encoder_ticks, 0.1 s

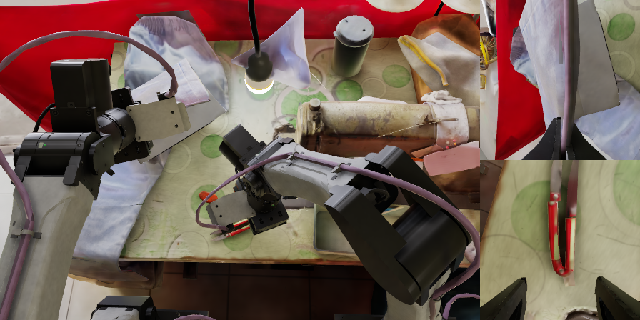R joints 43 111 61 -37 -12 -71, 220 32 48, -9 19 -98, 91 41 -1, 48. L joints 0 67 61 -44 2 77, 321 215 279, 64 -3 -77, -75 -22 -62, 2. Camera -2 3 859, 39 7 -92, 3 -100 -6
2540,3310,2745,1630,1917,1243,48,2049,2808,2741,1545,2067,2923,2

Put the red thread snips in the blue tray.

2550,3321,2742,1650,1918,1268,48,2049,2808,2741,1545,2067,2923,0
